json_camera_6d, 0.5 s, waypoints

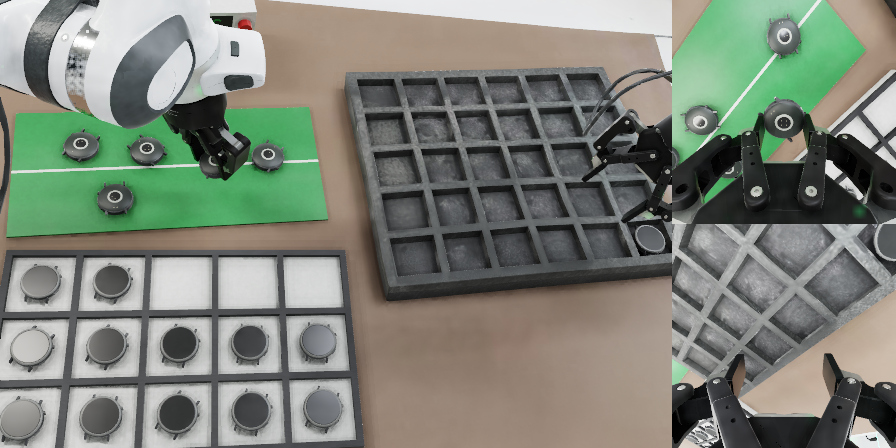R 350 -35 933, -49 50 71, 68 73 -4, 70. L -157 -81 931, 3 49 87, 77 54 -34, 46. Camera 858, 15 -51 -85
{"right": {"position": [0.350, -0.035, 0.933], "rotation": [0.543, -0.463, 0.700, 0.679, 0.733, -0.041], "gripper": 0.070}, "left": {"position": [-0.157, -0.081, 0.931], "rotation": [0.638, -0.682, 0.357, 0.769, 0.543, -0.336], "gripper": 0.046}}

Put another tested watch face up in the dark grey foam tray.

{"right": {"position": [0.268, -0.061, 0.899], "rotation": [0.398, -0.393, 0.829, 0.546, 0.827, 0.130], "gripper": 0.070}, "left": {"position": [-0.148, -0.083, 0.873], "rotation": [0.590, -0.788, 0.179, 0.735, 0.432, -0.522], "gripper": 0.006}}
